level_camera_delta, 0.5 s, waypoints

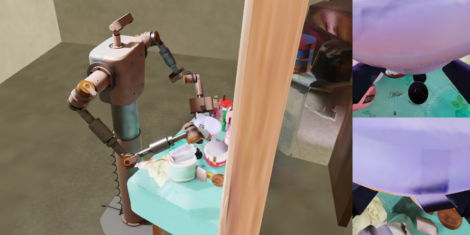R 148 1163 1506, 30 72 63, 90 2 -45, 78. L 168 1160 1632, 12 66 -75, -99 0 -16, 78. Camera 1394, 0 56 83, 100 0 0

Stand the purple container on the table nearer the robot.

R426496537501518497500 L448499532492519500499
